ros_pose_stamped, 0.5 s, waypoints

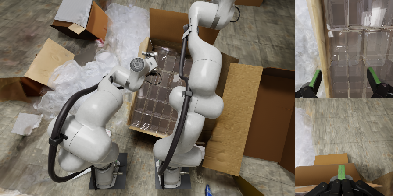R 723 -437 891, 72 -20 -66, -28 -96 -2, 0. L 531 -59 569, 57 -15 -80, -26 -96 0, 91. Camera -196 -41 1380, 54 -2 -84, 0 -100 2
right_pose: {position: {x: 0.7230, y: -0.4371, z: 0.8906}, orientation: {x: 0.902, y: -0.133, z: 0.408, w: 0.051}}
right_gripper: {position: 0.0000}
left_pose: {position: {x: 0.5306, y: -0.0590, z: 0.5686}, orientation: {x: 0.941, y: -0.128, z: 0.310, w: 0.040}}
left_gripper: {position: 0.0908}

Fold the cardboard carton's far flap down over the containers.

right_pose: {position: {x: 0.6703, y: -0.4245, z: 0.8725}, orientation: {x: 0.901, y: -0.130, z: 0.411, w: 0.048}}
left_pose: {position: {x: 0.4685, y: 0.0068, z: 0.5823}, orientation: {x: 0.945, y: -0.134, z: 0.296, w: 0.031}}
left_gripper: {position: 0.0905}
